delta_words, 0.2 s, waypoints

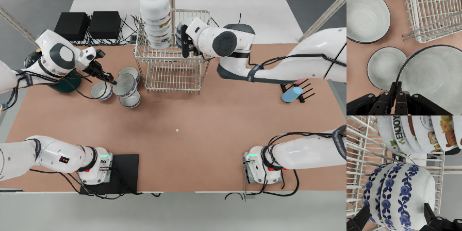R 93 512 629, -18 57 80, -10 -82 56, 89. L -372 694 480, 46 89 -3, 84 -44 -31, 6. Camera 936, -1 93 36, 100 2 0

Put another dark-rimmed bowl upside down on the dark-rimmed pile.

R up 20 near 11 tipnear 2 tipright 1 open 1 L right 12 up 46 near 19 tipaway 2 ccw 1 tipright 9 close 6
